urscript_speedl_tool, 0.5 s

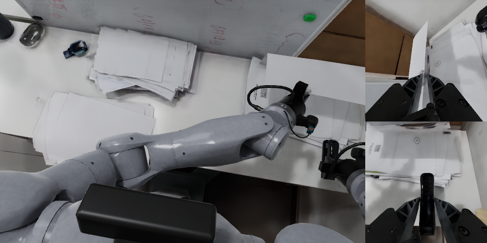R 437 813 46, 7 91 41, 98 0 -17, 28. L 337 741 223, 66 52 54, -9 77 -63, 9. Camera 899, 0 98 19, 100 0 0

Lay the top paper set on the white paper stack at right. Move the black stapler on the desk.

speedl(in_tool([0.000, 0.000, 0.000, 0.00, 0.00, 0.00]), a=5) # right
rq_move(255) # right
speedl(in_tool([-0.007, 0.041, 0.016, 0.00, 0.00, 0.00]), a=5) # left
rq_move(255) # left
